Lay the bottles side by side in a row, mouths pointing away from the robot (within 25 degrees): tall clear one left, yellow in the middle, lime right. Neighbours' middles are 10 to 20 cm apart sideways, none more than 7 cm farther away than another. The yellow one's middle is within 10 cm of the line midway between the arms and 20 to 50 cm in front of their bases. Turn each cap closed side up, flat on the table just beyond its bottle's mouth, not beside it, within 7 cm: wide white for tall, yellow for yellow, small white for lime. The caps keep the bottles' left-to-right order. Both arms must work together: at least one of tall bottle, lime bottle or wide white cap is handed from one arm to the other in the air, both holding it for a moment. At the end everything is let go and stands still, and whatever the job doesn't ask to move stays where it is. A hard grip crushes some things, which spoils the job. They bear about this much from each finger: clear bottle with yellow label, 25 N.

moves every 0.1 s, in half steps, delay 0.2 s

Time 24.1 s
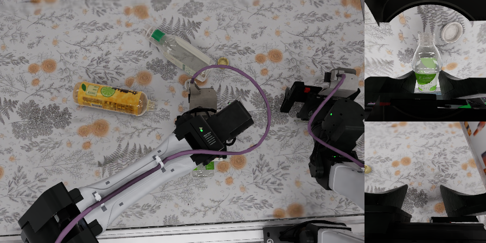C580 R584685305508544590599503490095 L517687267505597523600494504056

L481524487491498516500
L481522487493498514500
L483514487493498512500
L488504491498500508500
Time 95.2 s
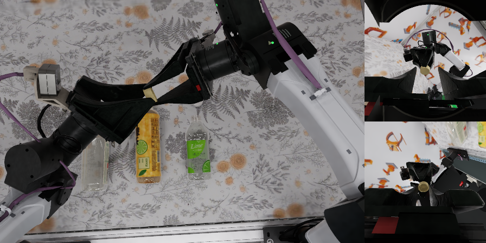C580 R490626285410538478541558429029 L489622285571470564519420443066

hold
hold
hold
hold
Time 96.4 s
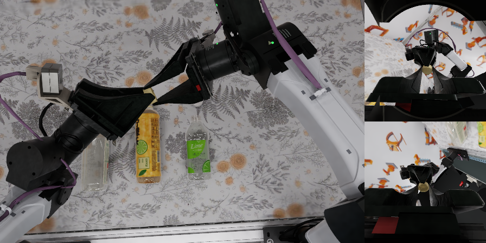C580 R490626285410538478541558429029 L489623285571472565520420444030

hold
R500500500500500500531
R500500500500500500531
R500500500500500500528
hold
R500494498
R500494498
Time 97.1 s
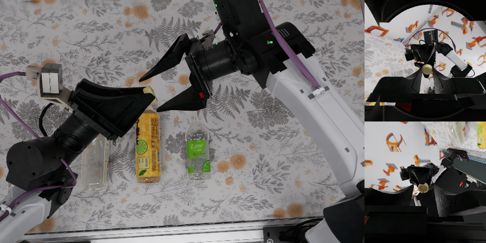C580 R490627285410538478541557429059 L489623285571472565520420444030

R500494498 L500496498
R524486503 L487510489498500504490
R548478508 L473522481496500508490
R578482504510496493500 L470548493487500525490
R604492501515494485500 L474576507476498543490
R629528478530486461507 L485606527465498562490
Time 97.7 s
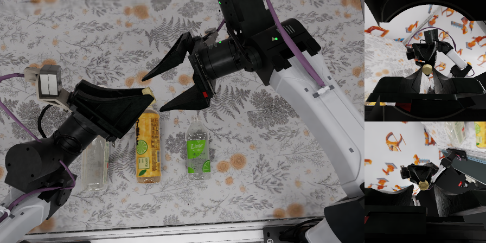C580 R492625286410539479542559431059 L488623285571473565521420443030

R648562453541480442507 L494626540456500576490
R661584436552474426512 L492636548452500586490
R672582426558470419508 L486652547447498592490
R678570419566468417512 L480680545439496595490
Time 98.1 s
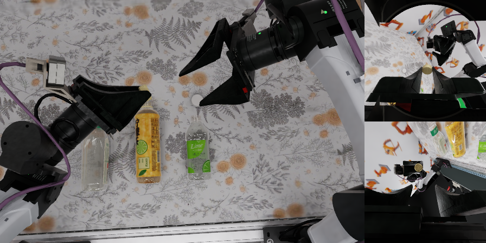C580 R513630287422561486557562446069 L487632291572502569547425453030

R682566423570468415508 L474694539435494599490
R684572433570468415513 L470690531435492601490
R685578451572470413508 L469676524439494601490
R676576469572472417511 L461666520441494601490
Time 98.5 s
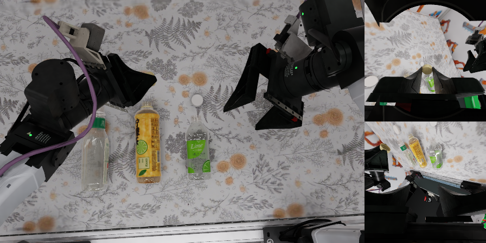C580 R538640273452588500585547475084 L488652303560547565577443471030

R667568482572474421506 L453662516443492601490
R642552497565478431500 L446656499445494591490
R622538506557482441500 L445648481446494581490
R581520518540490460500 L444624461453496562490
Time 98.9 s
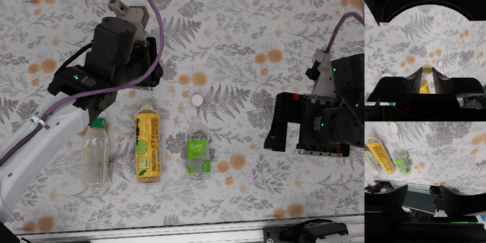C580 R561651264482595524598518499094 L489673313531579553595475482030

R551508523527496473500 L450600455462496546490
R529500523519500485500 L456574452470498533490
R521500517512502491500 L468554460477498523490
R517502511510502493500 L476538469481498517490
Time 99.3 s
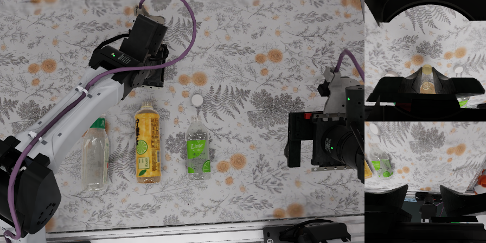C580 R569654265494593536600504506094 L485688312511591539599494485030

R516502507508504492500 L479530471485500515490
R512500505508504494500 L479524473485500513490
R508498504506502496500 L481524473485500511490
R504498504 L479524473485498511490
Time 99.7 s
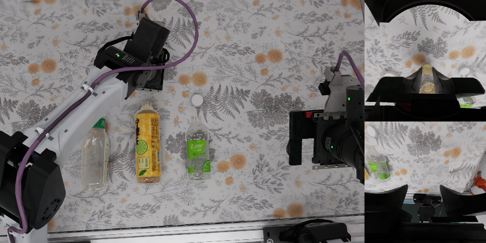C580 R571654266497592539600501506094 L484690311509592538599496486030

L479524473485498511490
L481522475487498511490
L487516481490500507490
L493508488494500504490
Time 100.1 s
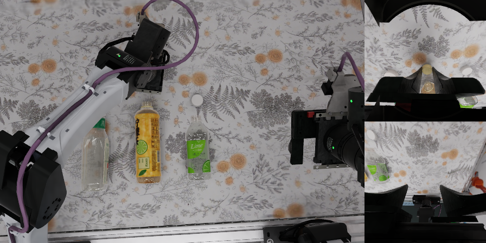C580 R571654267498591541600500506094 L483691309506594535599499486030

L496500494
hold
hold
hold
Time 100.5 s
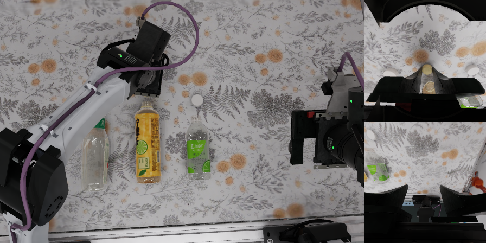C580 R571654267498591541600500506094 L482693307504595532599501486030

hold
L500498502500500500523
L500498500500500500523
L500498502500500500521
L502498502
hold
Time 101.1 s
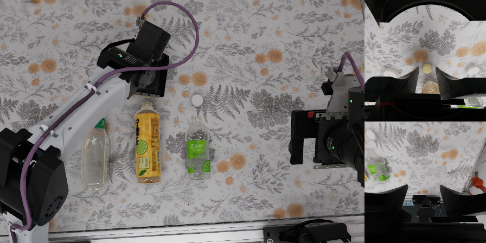C580 R571654267498591541600500506094 L482693307504595532599501486051

hold
hold
L500476508506500496500
L499454514510500493500
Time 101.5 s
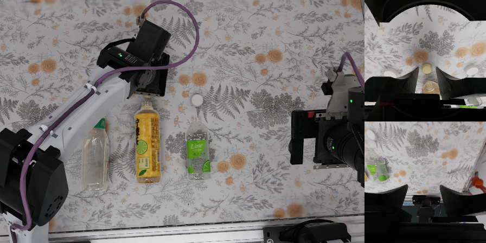C580 R571654267498591541600500506094 L482692308504594533599500486052

L491412520519498489500
L483370521527498483500
L447354483527496485500
L407360443521492489500
L376398406510488495511
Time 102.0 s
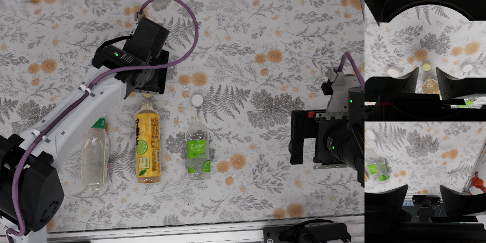C580 R571654267498591541600500506094 L482685309507593537599499486052

L371428396506486498511
L369448385500488500517
L370454379498488502511
L370452377496488502517
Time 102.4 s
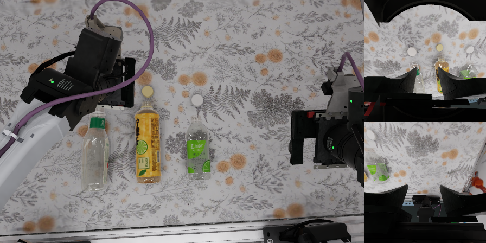C580 R571654267498591541600500506094 L464668295506590544600497492064

L372454372496490502511
L380462372494492502517
L388470370492494502511
L411480387490498500507
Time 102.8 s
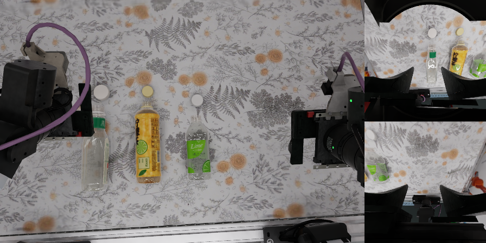C580 R571654267498591541600500506094 L439657276499589545600500503087

L431490402488500499500
L465504432488506497500
L490514455490508496500
L505518472492508494500
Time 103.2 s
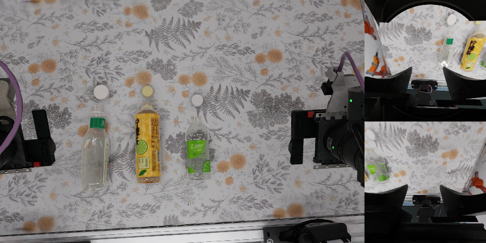C580 R571654267498591541600500506094 L426652264494589544600503508094

L507514480496504494500
L505512484498502494500
L505512486498502494500
L505508488
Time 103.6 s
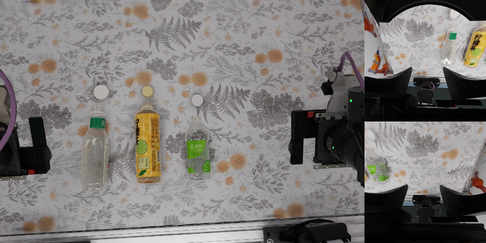C580 R571654267498591541600500506094 L425653261495591541600503505094

L504502496
hold
hold
hold
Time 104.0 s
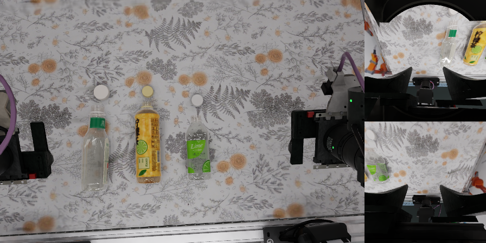C580 R571654267498591541600500506094 L425653259497591541600501505094

hold
hold
hold
hold
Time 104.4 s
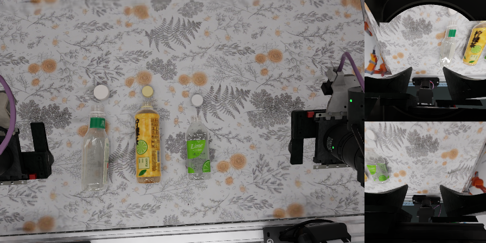C580 R571654267498591541600500506094 L426654259498591540600500505094

hold
hold
hold
hold
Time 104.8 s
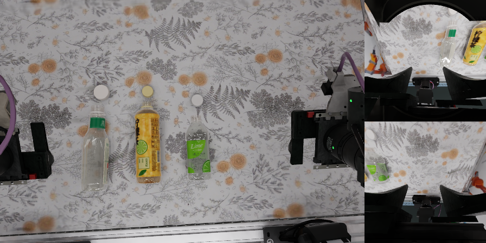C580 R571654266498591541600500506094 L426654259498591540600500505094

hold
hold
hold
hold
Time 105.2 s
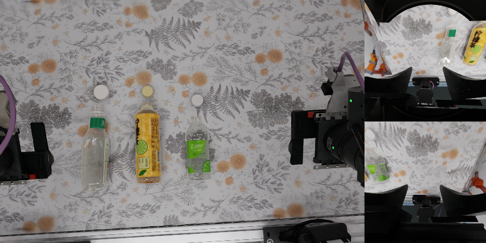C580 R571654266498591541600500506094 L426654259498591540600500505094

done
